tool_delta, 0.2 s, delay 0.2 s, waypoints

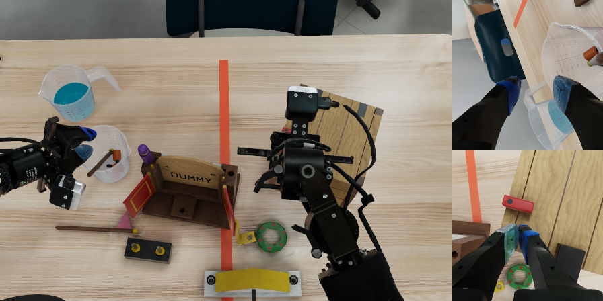R 105 697 336, 5 82 57, 100 0 -9, 0. L -229 732 361, 64 50 59, -35 87 -35, 31. Camera 865, 0 90 43, 100 0 0

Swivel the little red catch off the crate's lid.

R516514518500500501500 L500499500501500499501
